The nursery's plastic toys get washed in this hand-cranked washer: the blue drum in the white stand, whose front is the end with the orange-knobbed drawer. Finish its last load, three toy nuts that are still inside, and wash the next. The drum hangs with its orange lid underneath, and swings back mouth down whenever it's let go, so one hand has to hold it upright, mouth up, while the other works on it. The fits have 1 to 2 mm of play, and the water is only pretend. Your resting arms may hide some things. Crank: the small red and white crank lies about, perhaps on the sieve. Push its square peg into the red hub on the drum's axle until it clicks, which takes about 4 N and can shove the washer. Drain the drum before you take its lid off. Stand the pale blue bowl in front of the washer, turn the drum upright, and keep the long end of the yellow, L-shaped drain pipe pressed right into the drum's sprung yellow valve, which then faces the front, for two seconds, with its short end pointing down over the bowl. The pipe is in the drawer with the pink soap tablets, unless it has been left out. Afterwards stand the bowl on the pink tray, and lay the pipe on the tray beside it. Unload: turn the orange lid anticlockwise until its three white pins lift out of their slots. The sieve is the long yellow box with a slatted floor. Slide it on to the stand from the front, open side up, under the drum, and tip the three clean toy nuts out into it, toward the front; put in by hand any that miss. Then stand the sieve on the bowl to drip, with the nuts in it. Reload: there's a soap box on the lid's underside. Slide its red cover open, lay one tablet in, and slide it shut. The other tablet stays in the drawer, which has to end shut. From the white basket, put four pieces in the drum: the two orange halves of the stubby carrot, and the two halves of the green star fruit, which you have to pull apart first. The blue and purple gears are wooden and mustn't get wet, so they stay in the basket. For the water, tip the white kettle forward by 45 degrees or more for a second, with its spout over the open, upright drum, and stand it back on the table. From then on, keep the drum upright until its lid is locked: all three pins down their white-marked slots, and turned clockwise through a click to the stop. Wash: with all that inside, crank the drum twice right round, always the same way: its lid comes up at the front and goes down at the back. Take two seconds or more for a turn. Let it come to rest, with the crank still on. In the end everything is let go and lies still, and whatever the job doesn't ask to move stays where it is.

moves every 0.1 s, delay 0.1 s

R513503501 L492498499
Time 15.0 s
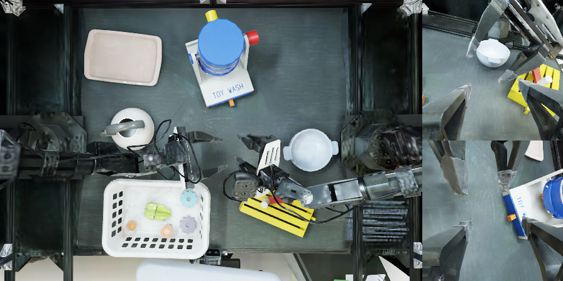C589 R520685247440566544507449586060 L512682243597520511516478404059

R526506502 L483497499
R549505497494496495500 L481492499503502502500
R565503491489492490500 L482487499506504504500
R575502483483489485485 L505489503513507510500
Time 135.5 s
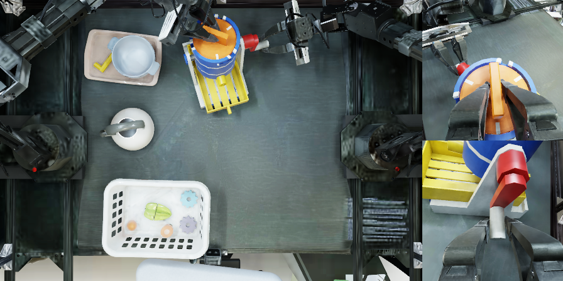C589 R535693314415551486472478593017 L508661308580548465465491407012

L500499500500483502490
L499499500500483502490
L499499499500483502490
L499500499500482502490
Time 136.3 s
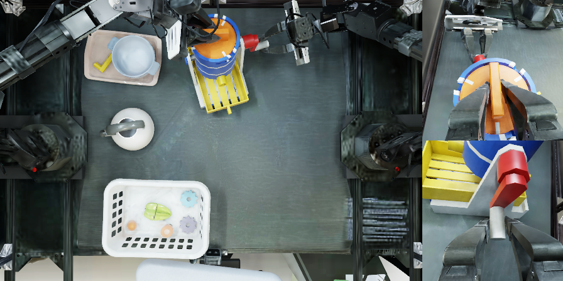C589 R535693314415551486472478593017 L508661309585552500507489401012

L499499499501483501490
L500499498501484501490
L500498497502487501490
L500499497502490502490
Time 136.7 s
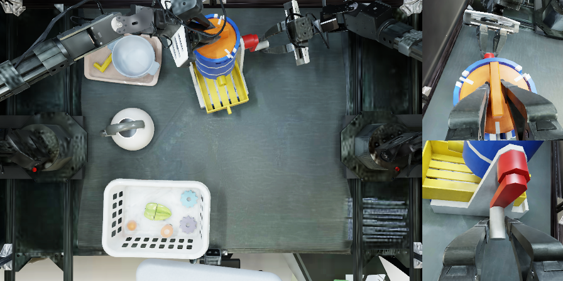C589 R535693314415551486472478593017 L507661310583554517527487405012

L500498496502494501490
L500499497502498500490
L500499497
L500498497
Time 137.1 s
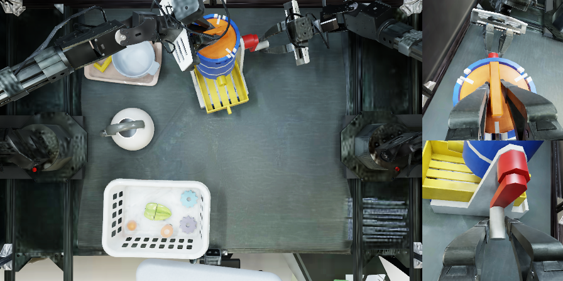C589 R535693314415551486472478593017 L507661310581555521532489406012

L500494498501502500490
L500489497501504500490
L500484499501503499490
R501500502 L500478501
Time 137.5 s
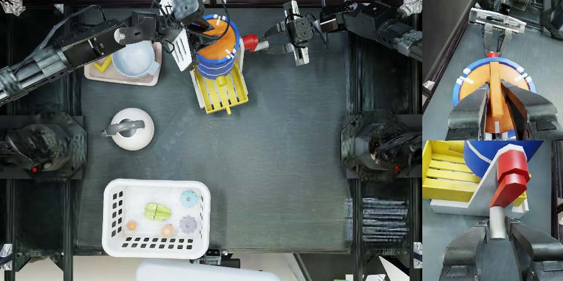C589 R535693314415551486471478593017 L507661309581556519530488405012

R501500502 L501478501
R501500503 L501481501502501498490
R502501502 L501485501502501498490
R502501502 L502487500
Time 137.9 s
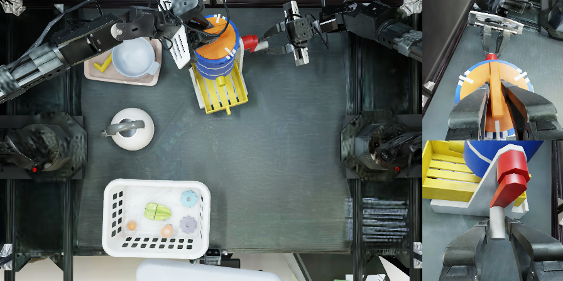C589 R535693314415551486471478593017 L507658309581556518529488405012

R501500502 L502488500
R501500503 L502489501
R502500502 L502492500
R502500502 L502496500
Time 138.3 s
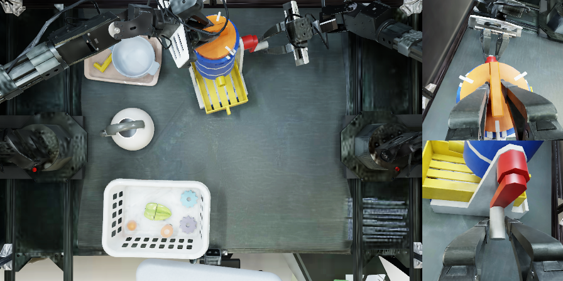C589 R535693314415551486471479593017 L507656309582555518529489405012

R501500502
R501500502
R501500502
R502501502
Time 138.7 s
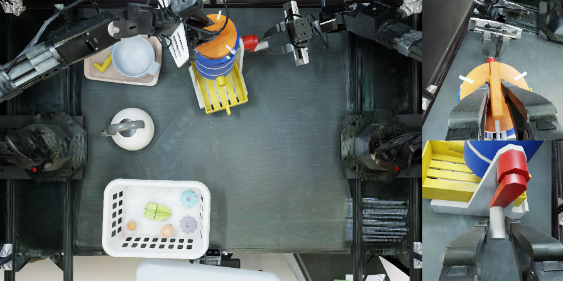C589 R535693314415551486471479593017 L507655310582554519529489405012

R502500502
R501500502
R502501502
R501500502
R502500502 L500492500
R502500502 L500483501
R501500502 L499471500502500501490
R501500502 L499461499505500501490
R502500503 L501455484515502501490
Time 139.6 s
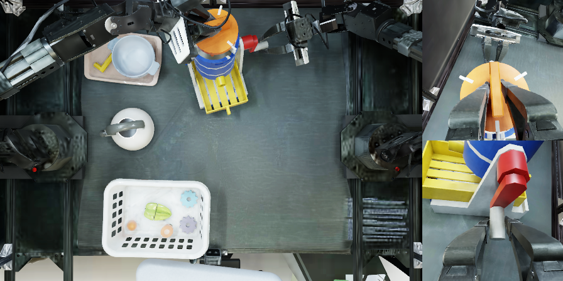C589 R535693314415551486471479593017 L507647311582554520530491405012

R501500502 L505455468522504501490
R499499508 L511456446531506502490
R497500512 L513459439536507503490
R498499512 L509472455528505502490
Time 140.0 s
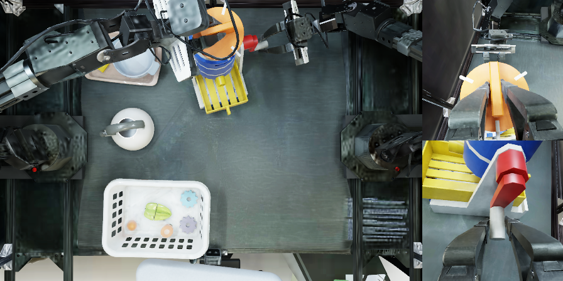C589 R535693315415551486471479593017 L510632296581549532525520405012

R496497514 L508477458529505502490
R497496511 L504488476521502502490
R496495516 L508486462528504503490
R495490520 L509488450535504505490
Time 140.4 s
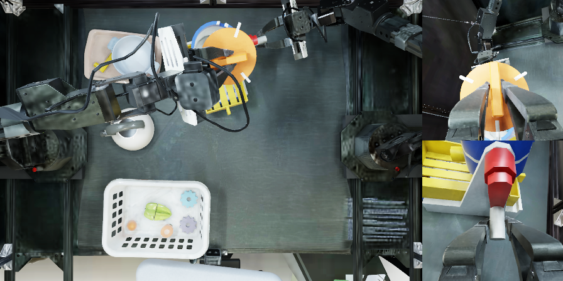C589 R534693318416552485470479593017 L513623284582539541521547414012

R494485522 L512487438542506505490
R494480522 L514494433544507506490
R494476520501503502490 L515502437544505506490
R495470517501503502490 L514506440544504505490
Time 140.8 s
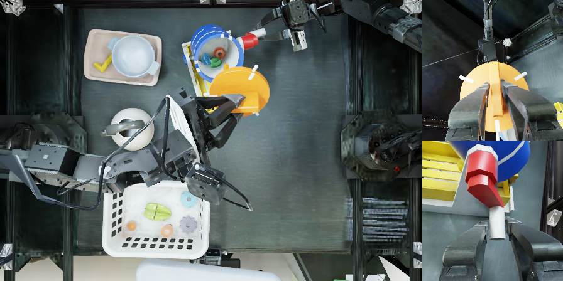C589 R533690322417553484470480593017 L518617261585520549512583446012

R496467514501502503490 L514509439544504505490
R496462510502502503490 L514509437544504505490
R497458506503502504490 L515510437545504505490
R499456500503501504490 L514508436544504504490
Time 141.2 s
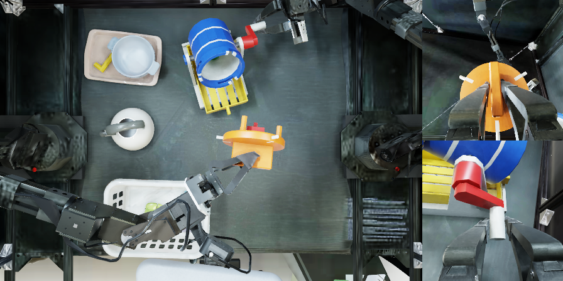C589 R532685325417554485472483594017 L523617239588500548504600494012

R499456494503500504490 L514507435544505503490
R500461488503499504490 L514507433543505502490
R501465484503499504490 L513509433543505501490
R503473479502499503490 L513515431542506501490
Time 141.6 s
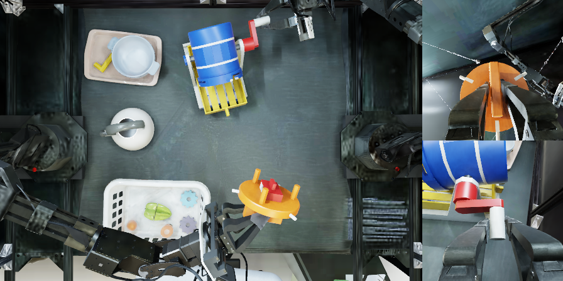C589 R533676323416553487472480594017 L529620216592483536499589545012

R503479475 L513520431542506501490
R502486477 L513528429541506501490
R500491479 L513531429541506501490
R499495485 L511533433536505501490
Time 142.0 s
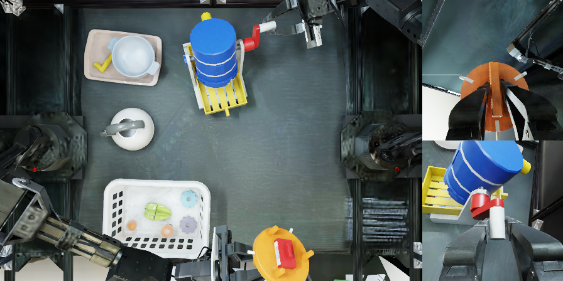C589 R535671317415552488473478594017 L534629192595473517501556583012

R498497491 L510530438532505500490
R497498494 L506522455522504500490
R496498495 L504515470514502499490
R496497495 L502507486507501499490
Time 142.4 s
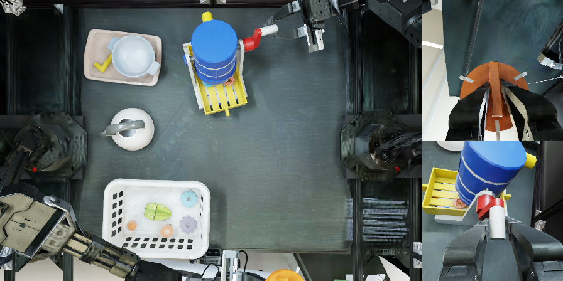C589 R536671315415552488473478594017 L538638175596473503505529596012

R496498495 L500502494503500498490
R496498494 L499499498
R496498495 L499498500
R496498495 L499498500
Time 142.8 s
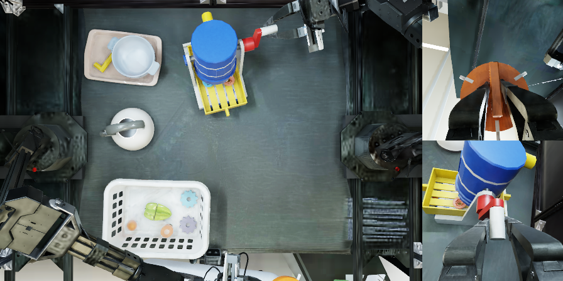C589 R536671316415552488473478594017 L538639173596473502506527596012

R496497495 L498497500
R496497495
R496498495
R496498495
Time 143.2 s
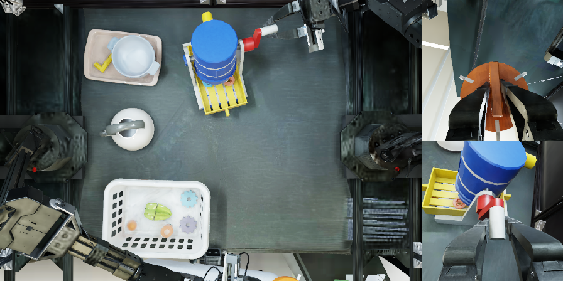C589 R536671316415552488473478594017 L538638174596471503505527596012

R496497495
R496497495
R496498495
R496498495
R496498495499499501522
R496497495499499501522
R497497496500499501517
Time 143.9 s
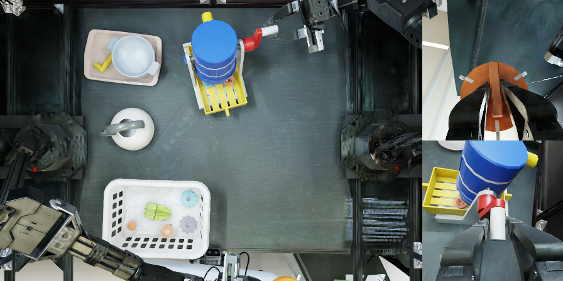C589 R535672313416553485470479593035 L538638174596471503505526596012

R500494502
R513487508500503502500
R524481509500503502500
R535475507501509502500
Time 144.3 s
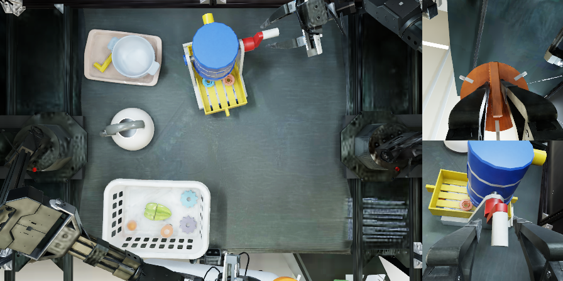C589 R537670313416552484470480593037 L538638173596471503505526596012

R540474504502515502500
R534478484502525504500
R526484466501533505500
R511491444497535510500
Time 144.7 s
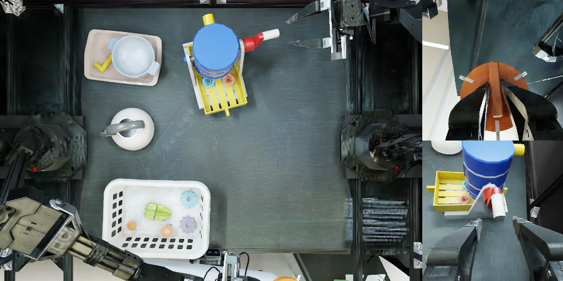C589 R549663308413549508497479598037 L538638173596471503505526596012

R500497431494533514500
R486506425486526514500
R478512427480521513500
R470519436477519506494
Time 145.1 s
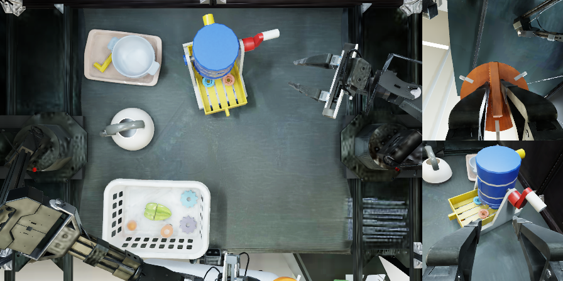C589 R546662282412537530532499595037 L538638173596471503505526596012

R480517460485514500494
R477524462483516494500
R469531470486527489500
R459539463491533484500
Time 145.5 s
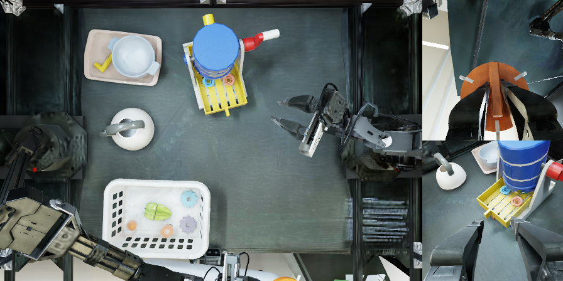C589 R537672265422550538553520583032 L538638173596471503505526596012

R459543471500538484500
R463542481506541486500
R468538495509540490500
R472535502510537493500
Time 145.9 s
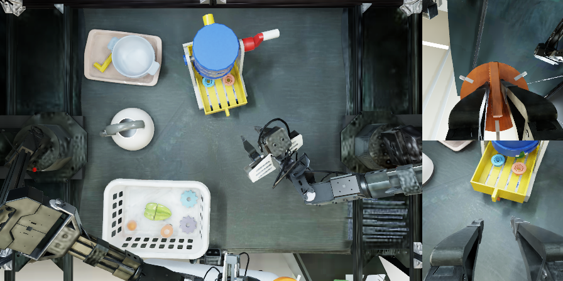C589 R525689256459562567587506549032 L538638173596471503505526596012

R480524511508525497500
R487515516505514499500
R492503515503506501500
R495498511502503501500 L500502500
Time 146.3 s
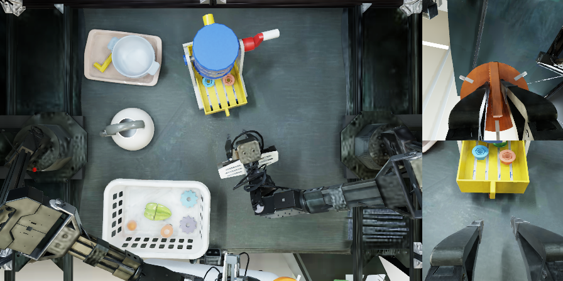C589 R520698258478559578596499528032 L538638173596471503505526596012

R495494506
R496493505
R496493505
R496493506
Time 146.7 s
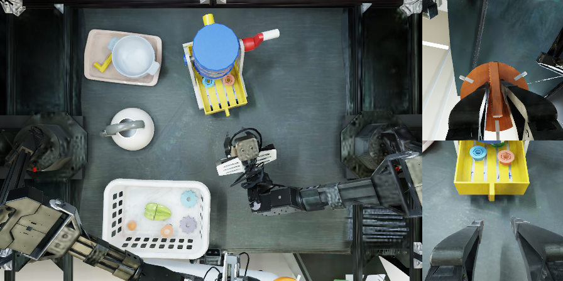C589 R520698259478559578596499528032 L538638173596471503505526596012

R497494504
R497496503
R499497501
R499498500
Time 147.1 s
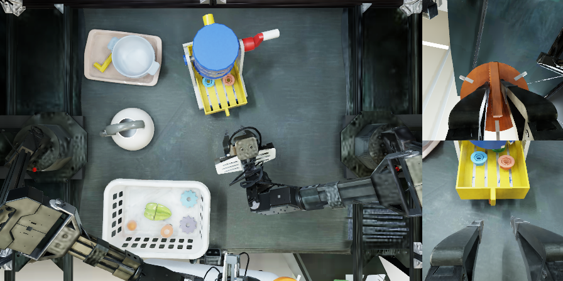C589 R519696260478558579596500527032 L538638173596471502505526596012

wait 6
R497507511
R493515521
R493521529
R494525530
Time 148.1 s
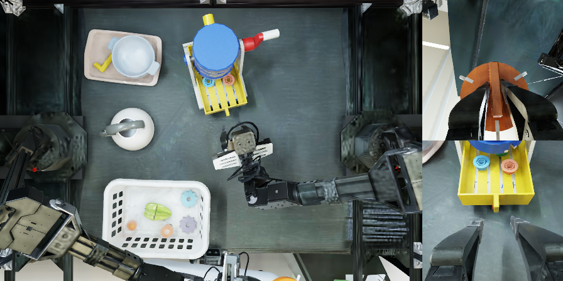C589 R516698265477557579596501527032 L538639173596471502505526596012

R497520521
R499515512
R501511505
R502508501
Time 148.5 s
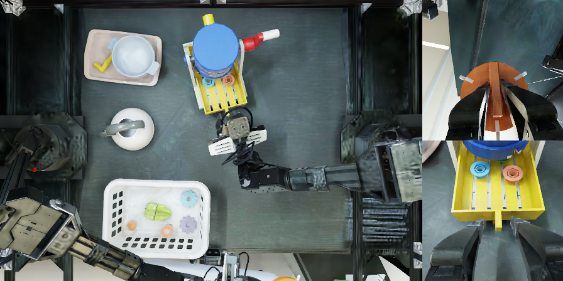C589 R514702271477557579596501527032 L538639173596471502505526596012

R503507499
R504507500
R504507499
R504506499
R503505499
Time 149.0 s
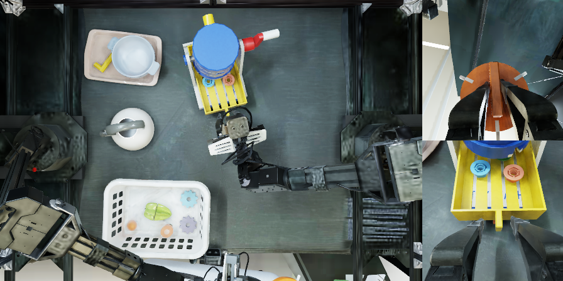C589 R515703271477557579596501527032 L538639173596471502505526596012

R503504499
R503504499500500499468
R502503498500500500468
R501502499500500500482
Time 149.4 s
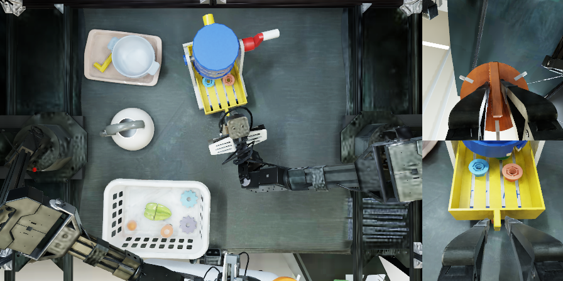C589 R515703271478557579596501527008 L538639173596471502505526596012

R501502499500500499493
R501502498500500500493
R501501499500500500493
R503500489
R505501479
R507500465
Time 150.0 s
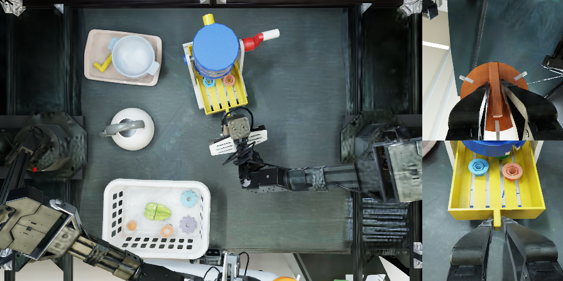C589 R516703270478557579597501526008 L538639173596471502505526596012

R508500457
R508499453
R508498455
R507497456
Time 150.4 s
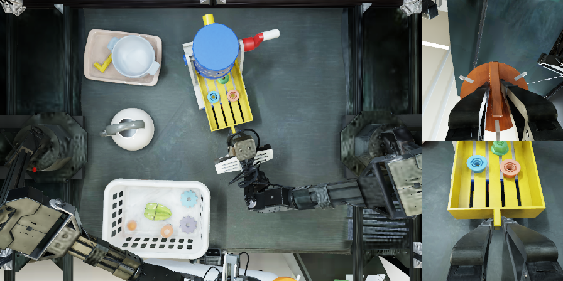C589 R520704255479557579596500527008 L538639173596471502505526596012

R506496455
R506495455
R506495456
R505493457
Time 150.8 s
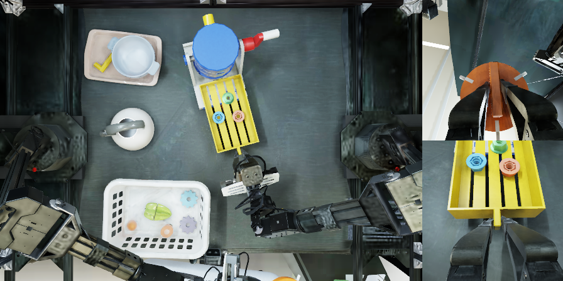C589 R524704241479558579596499527008 L538639173596471502505526596012

R505492457500498502493
R500487471500491502493
R495481484500485502493
R489476503500479501493
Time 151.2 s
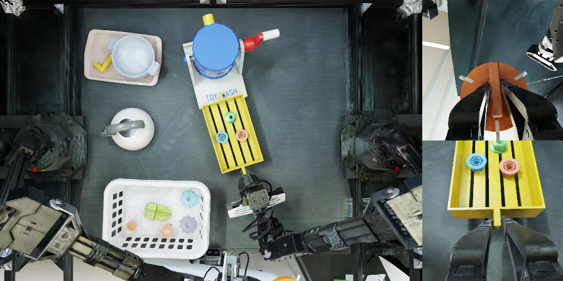C589 R526703230472558577594498535008 L538639173596471502505526596012

R485471514499475502493
R483470520500474502493
R482469525500474502493
R476471529500478502493
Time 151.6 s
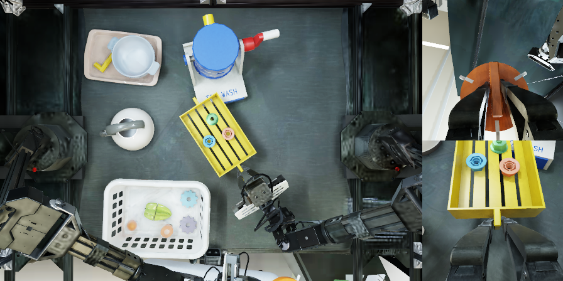C589 R522696235451558565579498562008 L538639173596471502505526596012

R469472533500482502493
R461475537500490502493
R456479539500497502493
R451478538500500503493
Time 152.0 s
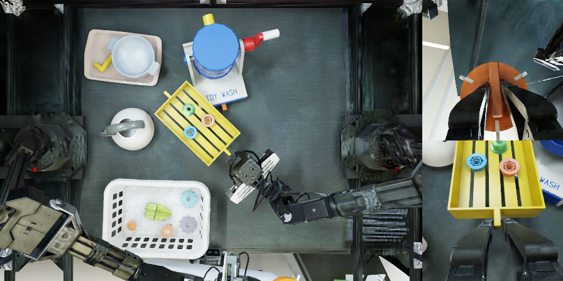C589 R511689247442559557569499572008 L538639173596471502505526596012

R449480538500501503493
R451483538500501503493
R452485539500502503493
R456491538500502503493
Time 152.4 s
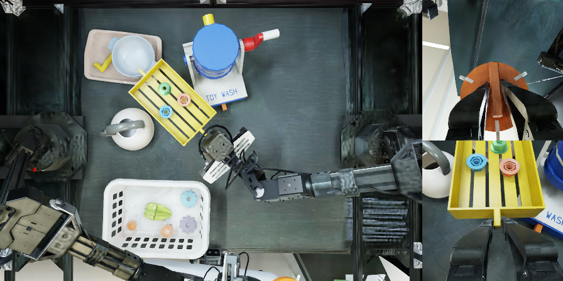C589 R495686260443558558570498571008 L538639173596471502505526596012

R460494537499503503493
R462498537500503502493
R463499537500503502493
R463499537500504503493
